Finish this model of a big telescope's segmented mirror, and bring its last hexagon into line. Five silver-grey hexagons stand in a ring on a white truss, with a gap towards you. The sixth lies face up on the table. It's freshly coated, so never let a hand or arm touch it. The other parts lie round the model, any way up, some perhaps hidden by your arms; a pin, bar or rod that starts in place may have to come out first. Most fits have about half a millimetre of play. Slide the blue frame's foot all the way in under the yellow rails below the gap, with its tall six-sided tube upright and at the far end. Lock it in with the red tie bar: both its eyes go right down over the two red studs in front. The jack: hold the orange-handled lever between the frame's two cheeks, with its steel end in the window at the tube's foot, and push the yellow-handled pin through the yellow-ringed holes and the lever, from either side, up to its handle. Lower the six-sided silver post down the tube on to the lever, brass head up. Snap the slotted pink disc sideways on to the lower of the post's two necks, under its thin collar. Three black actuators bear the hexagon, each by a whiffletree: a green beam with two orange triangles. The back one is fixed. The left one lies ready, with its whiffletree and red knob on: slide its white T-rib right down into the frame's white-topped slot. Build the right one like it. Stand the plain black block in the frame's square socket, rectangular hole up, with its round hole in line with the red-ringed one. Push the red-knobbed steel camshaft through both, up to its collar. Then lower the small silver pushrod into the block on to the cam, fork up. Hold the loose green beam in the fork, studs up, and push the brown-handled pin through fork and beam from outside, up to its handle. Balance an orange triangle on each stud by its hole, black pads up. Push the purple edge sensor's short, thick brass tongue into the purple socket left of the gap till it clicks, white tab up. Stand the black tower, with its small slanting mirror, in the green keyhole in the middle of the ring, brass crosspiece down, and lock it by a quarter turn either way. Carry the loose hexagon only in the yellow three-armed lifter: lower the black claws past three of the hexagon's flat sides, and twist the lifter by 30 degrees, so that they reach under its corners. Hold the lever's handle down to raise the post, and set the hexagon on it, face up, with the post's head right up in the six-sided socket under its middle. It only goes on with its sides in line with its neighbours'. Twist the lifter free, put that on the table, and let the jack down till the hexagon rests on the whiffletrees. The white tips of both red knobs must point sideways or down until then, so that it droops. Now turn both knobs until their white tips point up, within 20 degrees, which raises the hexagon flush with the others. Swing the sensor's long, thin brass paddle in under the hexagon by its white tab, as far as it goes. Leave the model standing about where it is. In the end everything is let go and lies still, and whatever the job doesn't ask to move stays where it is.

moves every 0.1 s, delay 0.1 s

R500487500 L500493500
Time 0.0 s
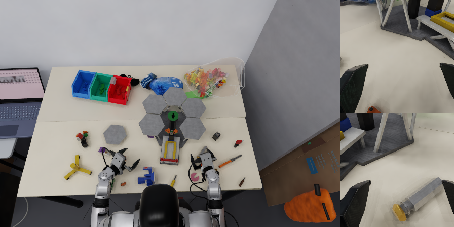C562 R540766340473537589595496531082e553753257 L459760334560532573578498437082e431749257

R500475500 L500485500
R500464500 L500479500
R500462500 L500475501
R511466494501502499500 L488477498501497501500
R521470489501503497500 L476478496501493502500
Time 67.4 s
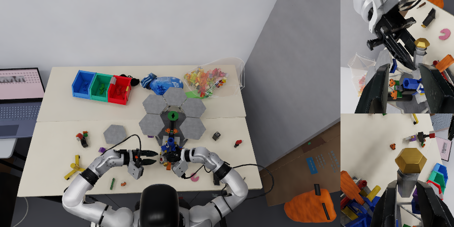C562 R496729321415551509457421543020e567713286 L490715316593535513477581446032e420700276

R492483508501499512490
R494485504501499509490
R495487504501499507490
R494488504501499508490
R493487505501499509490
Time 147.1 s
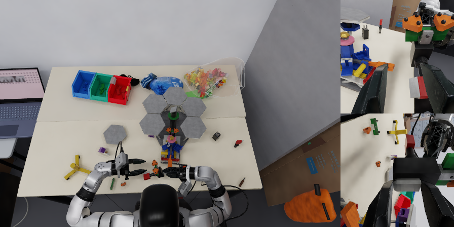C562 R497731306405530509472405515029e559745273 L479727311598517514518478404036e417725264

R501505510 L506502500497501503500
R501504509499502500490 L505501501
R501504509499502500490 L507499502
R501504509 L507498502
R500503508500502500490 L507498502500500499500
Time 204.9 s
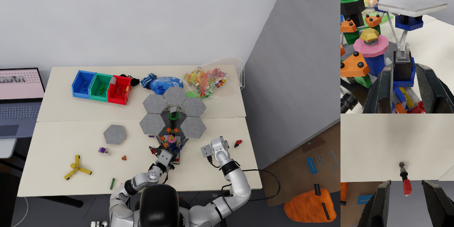C562 R569749340539589524472486595035e567709285 L510746336554525580583500444023e449749283

R529502509497508484500
R525502507496507486500
R523502505496507487500e488498514
R521501503497506488500e490497511
R515502500498505492500
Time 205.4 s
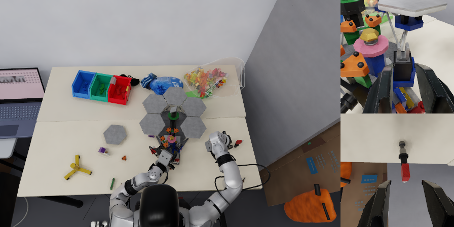C562 R578749345558579518477495597035e562711292 L510745336554525580583500444023e449749283

R511504500498504494500
R510502502499503494500
R511500505499503492500
R512500505499503492500
R512499504499503492500
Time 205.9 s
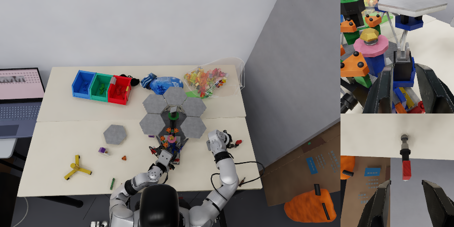C562 R580751347565575514481499598035e558711295 L510746336554525580583500444023e448749283

R511498501500503494500
R508497500500501496500
R506497500
R505498499
R506498499
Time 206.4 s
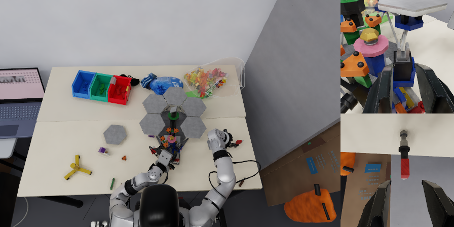C562 R582751348568573512482500598035e556712297 L510746336554525580583500444023e448749283

R505498499
R504498500
R503498500
R502499500
hold
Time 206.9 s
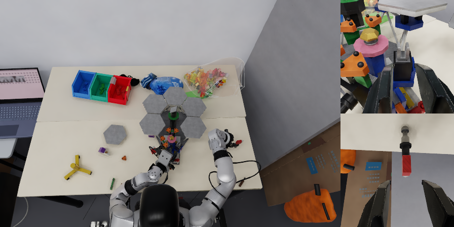C562 R583751347569571512482500598035e556712297 L510746336554525580583500444023e448749283

hold
R502502500
R504504501
R505506501
R506508501
R506509500
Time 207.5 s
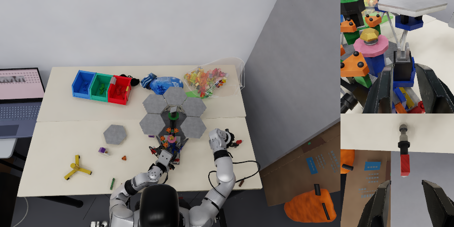C562 R584751348569571513482499598035e556712297 L510746336554525580583500444023e449749283

R504508499
R505507499 L502500503
R505508500 L504501505
R506509500 L505501507
R506509499 L507500507501499500500
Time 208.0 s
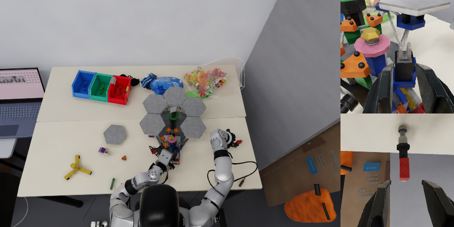C562 R586754349569571513482499598035e555714298 L510746337554526580583499444023e449749283

R507508498 L507500507
R505507498 L505500506
R504508499 L504500506
R505508499 L505500506
R505509499 L506500506
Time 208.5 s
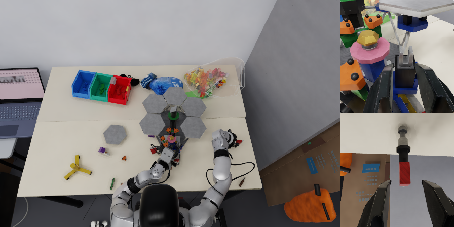C562 R588756350569571513482499598035e553715299 L511747340553526581584500446023e451749284

R506508498 L506500506
R506509498 L507500507
R507508498 L506499507
R504507498 L505499504
R505502496 L502499502
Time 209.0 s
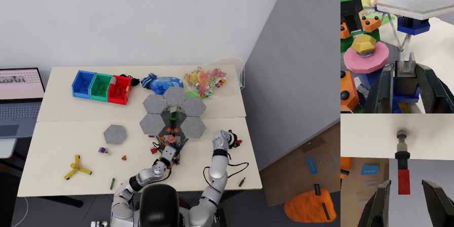C562 R590759350569571513482499598035e549717301 L513747343553525581584500446023e453749286

R504500498499501499465 L502499501500500500477
R501501499499500499465 L502499500500500500477
R503500497499501499479e501500499 L501500501500500501485
R502499498500500499490 L501499500500500501485
R501500499500500499490 L501499500500500501485
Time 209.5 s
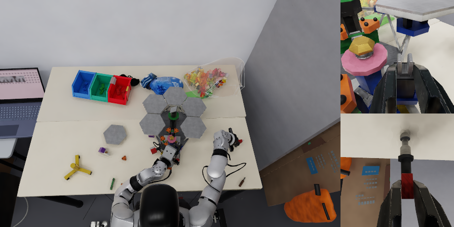C562 R591759350569571513482499598012e548718301 L514747343553525581584499445016e453748286

R499502500500500500490
hold
hold
hold
hold
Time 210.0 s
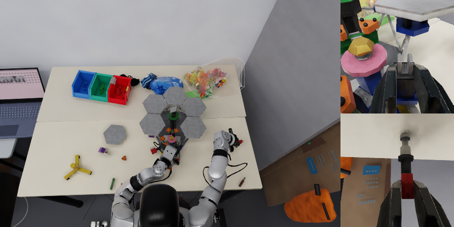C562 R591759349569571512483500598012e549718301 L514747343553526581584500445016e453748286

hold
hold
hold
R501493499
R501487499 L500498500
R500483500 L500497500
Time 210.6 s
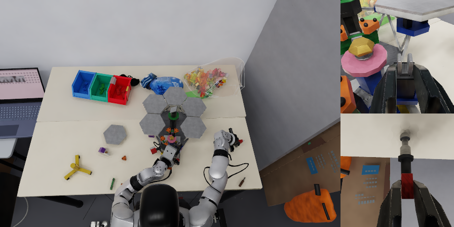C562 R592758349569571513482499598012e550717300 L514747343553526581584500446016e453748286

R496483502 L500496500
R490490500502501508490 L500496500
R485496497503502516490 L500496500
R476502497506502522490 L500496499
R474503496507503524490 L500496499
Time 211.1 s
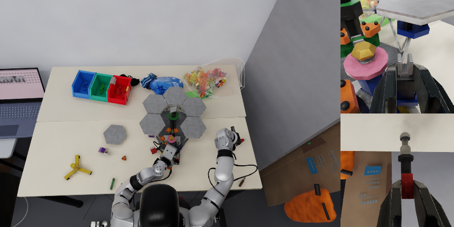C562 R590752348563577513485495599012e555713298 L514746343552526581584501446016e453748287

R470505495507503525490 L500496499
R468504495507503525490 L500496500
R467503494507504525490 L501497500
R467502494507505525490
R467501494507505525490
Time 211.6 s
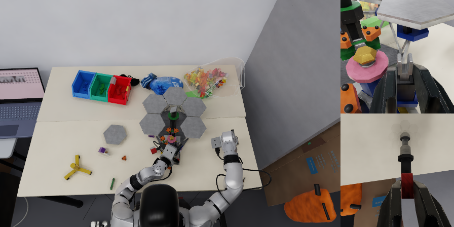C562 R581754344536592517496484599012e563711291 L514745343553525581584500446016e454747287

R468499494507506524490
R468498494507507524490
R466498495507507525490
R467496496507508525490
R467495496507508524490
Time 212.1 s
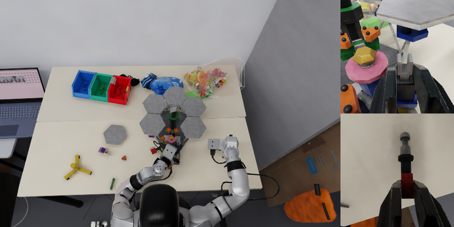C562 R570755339507598520514479597012e568710285 L514745343553525581584500446016e454747287

R467495497506508524490
R468494497506509524490
R468493498506509525490
R470492497505509524490
R469492497504509524490
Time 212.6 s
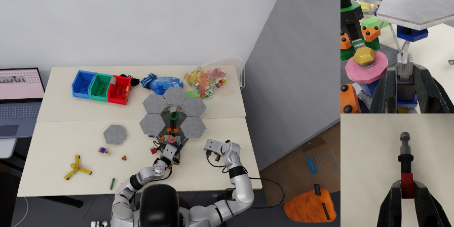C562 R558756336479594526535482592012e571711279 L514745343553525581584500446016e454747287

R469491498504509524490
R470491496503509524490
R470490496503509524490
R468489495501508525490
R468490493500507524490
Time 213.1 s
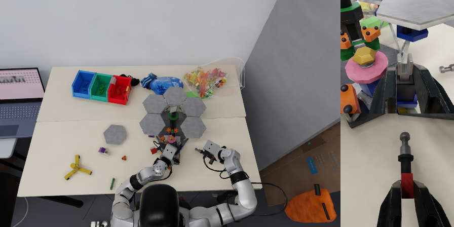C562 R548756332455583531552496585012e573711275 L514745343553525581584500446016e454747287

R477490496501505517490
R480492496501502514490
R481493497500501512490
R482495495500501511490
R483495496500501510490
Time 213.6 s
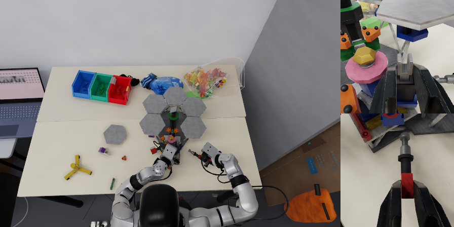C562 R539756329440574532557511581012e574712272 L514745343553525581584500446016e454747287

R487495497500500507490
R489493502502500505490
R489494504502500504490
R488495505501500504490
R488495505501500504490
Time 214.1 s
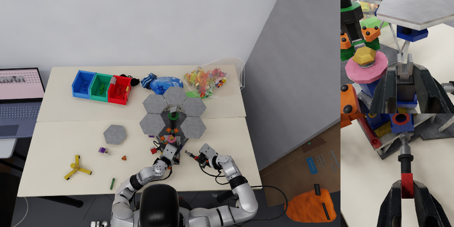C562 R535756328436570532557516581012e574713272 L514745343553525581584500446016e454747287

R490496503500500503490
R494497501
R495496501
R496496501501500503490
R496495501501499503490
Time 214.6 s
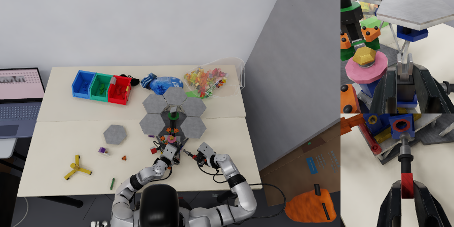C562 R534756329436570532558516580012e573715273 L514745343553525581584500446016e454747287

R496495501502500503490
R496495501502500503490
R497495501
R498496502
hold
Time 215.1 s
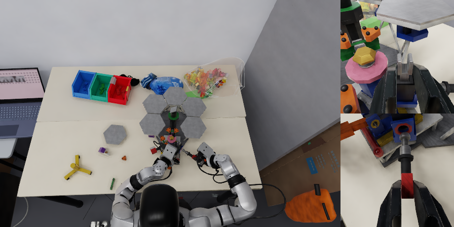C562 R533755329434568532557517580012e573715273 L514745343553525581584500446016e454747287

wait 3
R500499500500499499490
R500498499
hold
hold
R499500500
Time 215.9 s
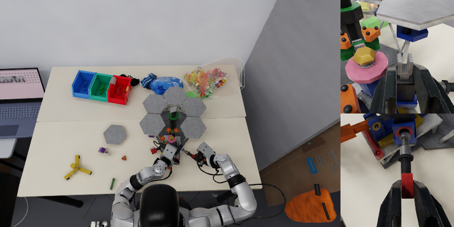C562 R532754329434568532557516581012e573715273 L514745343553525581584500446016e454747287

R499500501
R497500502
R497501501
R497502501
R498503502
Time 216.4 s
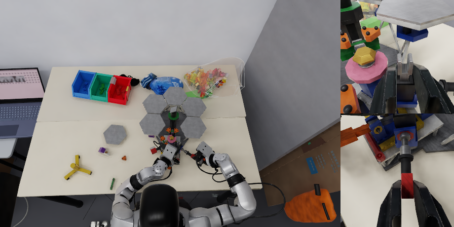C562 R531754330434568532556517581012e573715274 L514745343553525581584500446016e454747287

R497502502
R496501503
R497501503
R497501503
R498500502
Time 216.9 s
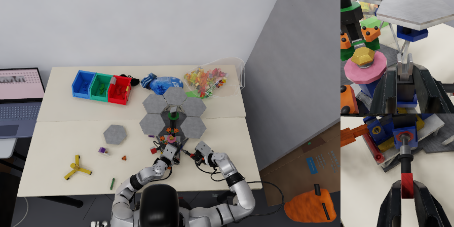C562 R530755330434568532556517581012e572716275 L514745343553525581584500446016e454747287

hold
hold
hold
hold
R498500502500500499490
R497500502
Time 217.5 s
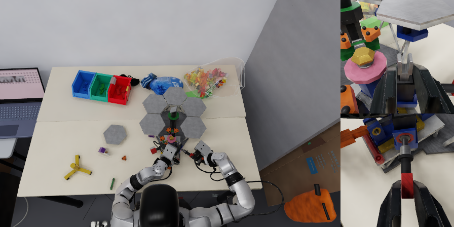C562 R530754331434569532556517581012e572716276 L514745343553525581584500446016e454747287

R496500503
R496500503
R496500503
R496500502
R497501501
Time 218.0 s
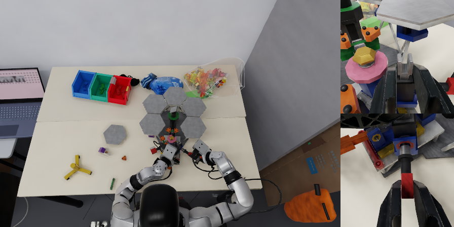C562 R528754332435569532556516581012e571717277 L514745343553525581584500446016e454747287

R496501502
R495501503
R494501504
R494500504
R494500504
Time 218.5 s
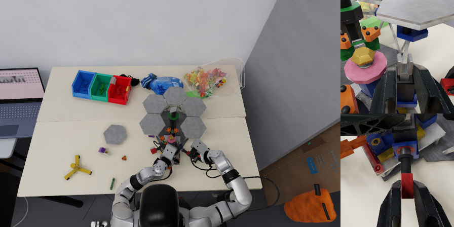C562 R526754333435569532557516581012e570718279 L514745343553525581584500446016e454747287

R494500505
R494500504
R496500503
R497499501
R496499501
